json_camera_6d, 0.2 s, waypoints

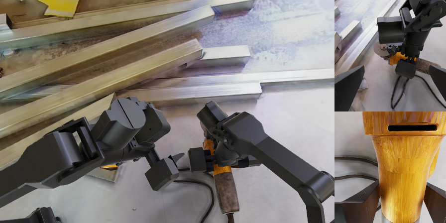R 149 152 811, -1 47 88, 99 -10 6, 47. L 3 55 610, 68 -5 74, 48 79 -38, 86. Camera 865, 2 -43 -90
{"right": {"position": [0.149, 0.152, 0.811], "rotation": [-0.119, -0.877, 0.466, 0.993, -0.103, 0.061], "gripper": 0.047}, "left": {"position": [0.003, 0.055, 0.610], "rotation": [0.562, -0.608, -0.561, 0.478, 0.792, -0.380], "gripper": 0.086}}

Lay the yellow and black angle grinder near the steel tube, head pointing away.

{"right": {"position": [0.127, 0.160, 0.827], "rotation": [-0.264, -0.858, 0.440, 0.965, -0.230, 0.130], "gripper": 0.004}, "left": {"position": [0.003, 0.055, 0.610], "rotation": [0.561, -0.608, -0.562, 0.477, 0.792, -0.380], "gripper": 0.086}}
